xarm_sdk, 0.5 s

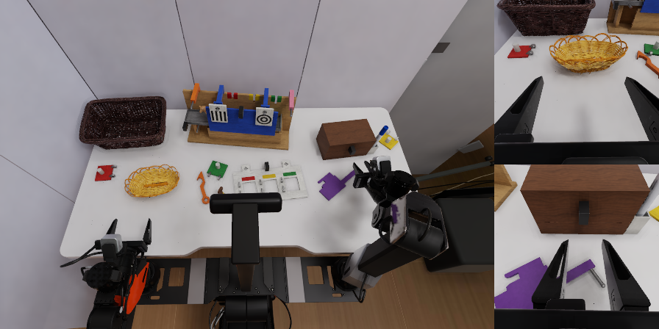R 325 -389 87, 93 12 -35, 13 -99 0, 36. L 129 334 96, 99 2 -14, 2 -100 1, 94. Camera -113 -1 855, 50 -1 -87, -1 -100 0
right.set_servo_cartesian([325.3, -389.1, 86.6, -179.6, -69.4, 6.9])
right.set_gripper_position(327)
left.set_servo_cartesian([128.7, 334.4, 96.0, 176.9, -82.0, 4.3])
left.set_gripper_position(850)

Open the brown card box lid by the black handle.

right.set_servo_cartesian([345.6, -386.7, 80.0, -179.7, -69.5, 7.0])
right.set_gripper_position(331)
